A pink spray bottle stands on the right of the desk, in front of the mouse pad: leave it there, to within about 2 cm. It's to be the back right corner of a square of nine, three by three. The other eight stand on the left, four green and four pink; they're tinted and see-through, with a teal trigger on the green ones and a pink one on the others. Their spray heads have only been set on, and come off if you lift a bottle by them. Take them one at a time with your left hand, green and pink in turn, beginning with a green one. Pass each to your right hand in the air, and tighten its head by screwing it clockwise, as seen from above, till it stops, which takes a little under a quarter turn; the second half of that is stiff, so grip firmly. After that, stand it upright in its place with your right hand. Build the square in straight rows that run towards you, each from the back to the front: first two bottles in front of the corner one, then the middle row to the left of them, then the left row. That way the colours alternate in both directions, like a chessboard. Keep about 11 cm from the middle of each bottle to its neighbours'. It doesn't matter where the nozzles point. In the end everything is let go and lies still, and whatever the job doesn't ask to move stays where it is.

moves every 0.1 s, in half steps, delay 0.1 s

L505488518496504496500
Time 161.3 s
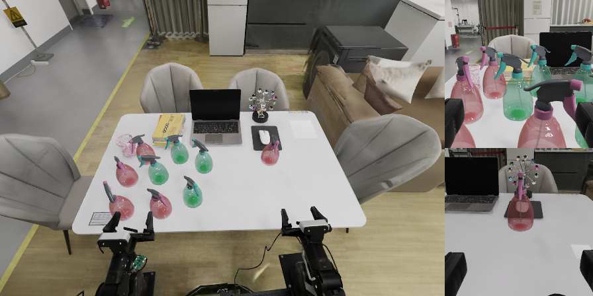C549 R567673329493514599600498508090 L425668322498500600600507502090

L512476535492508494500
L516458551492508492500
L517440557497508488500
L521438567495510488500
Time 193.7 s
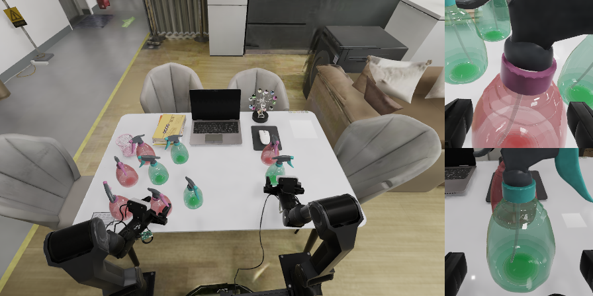C549 R563694373503534594600501497089 L435696346533538587594501465076

R496504498 L496464500
R477496485500484500500 L512452491496504498490
R455486472502470498500 L527450481492508496490
R448482466502464498500 L546464466488514497490
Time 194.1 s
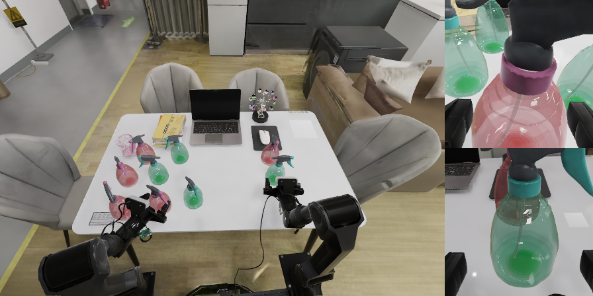C549 R560694371496535594600500505089 L437687346535535587592503462076

R453480468502464500500 L558480457488518497490
R461484470502470500500 L560492457488518497490
R461486470502470500500 L560494459488520497490
R461486468502472498500 L560498459488520495490
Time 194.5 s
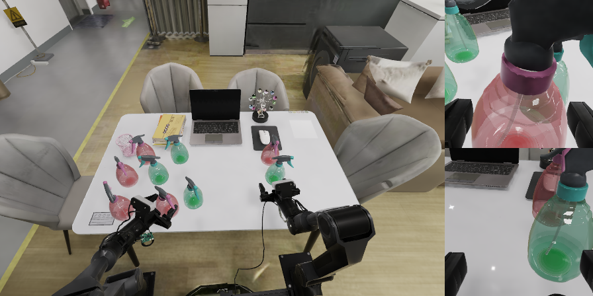C549 R552691366477533591597499525089 L448682338548536580585503448076

R463486470502472498500 L558498461488520495490
R463486468502472498500 L560492467492520496490
R462486466502472498500 L559488471492522496490
R465488468502474500500 L551486480492518498490
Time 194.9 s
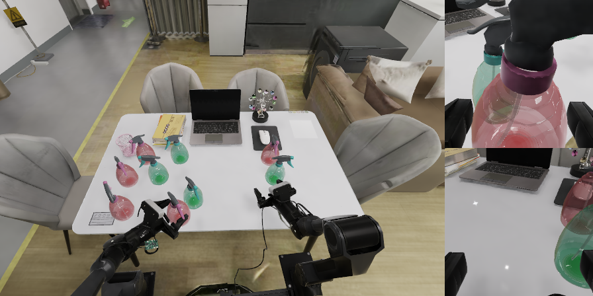C549 R544688360461532587591497542089 L461679330563536568573501432076

R467488466502474498500 L551482488494516498490
R465486466502474498500 L554478490494518498490
R469488469502476498500 L548480496494514496490
R469490469502476498500 L552476506496514498490
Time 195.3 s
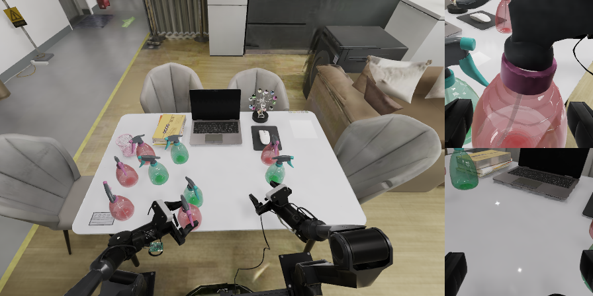C549 R537684354447530579582493557089 L472674325575534556559501419076

R469490467502474498500 L555476513498514500490
R471490469500476500500 L555476519500512502490
R471488471500476500500 L556478535502508504490
R471486473502476500500 L558478549506508506490
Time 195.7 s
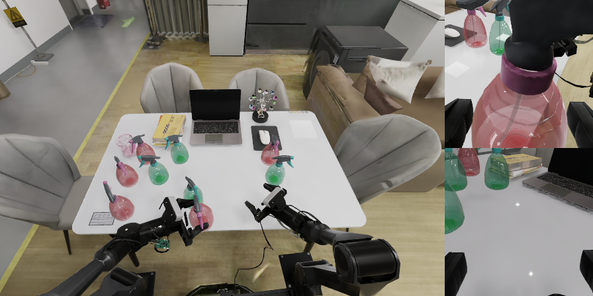C549 R531682347435530570571490570089 L483668323584533544545504411076

R471482477502478500500 L559478557508506508490
R469476483504478502500 L557488569510502508490
R466472488504478502500 L554498579510500508490
R466474490504478502500 L548506582510498508490
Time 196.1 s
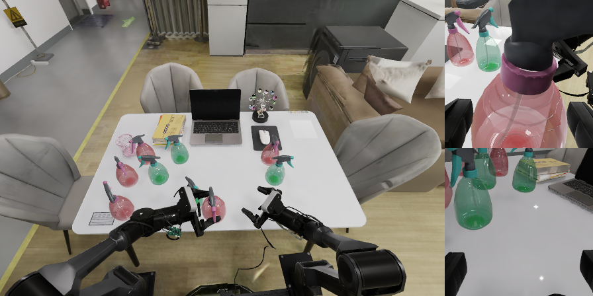C549 R526680342425530560559487580089 L494664330587533537535513407076

R476480497502486504500 L531506567506494506490
R478482505500490504500 L523510557504492504490
R479482513498492504500 L520510553502490502490
R479480515498494504500 L518510553500490502490
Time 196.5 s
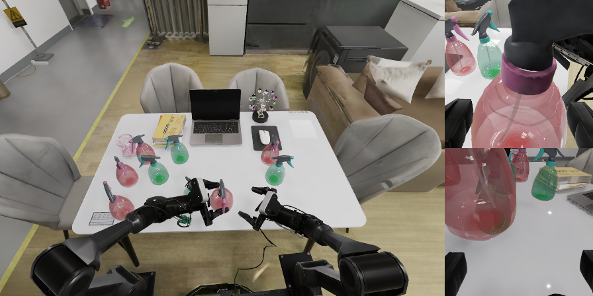C549 R521677339419529551549484586089 L500666337587534536531518407076

R483484517498496504500 L514508549500490502490
R487490517496498504500 L510506543500490500490
R491494520 L508504536500490500490
R493496520494502504500 L507500532500490500490
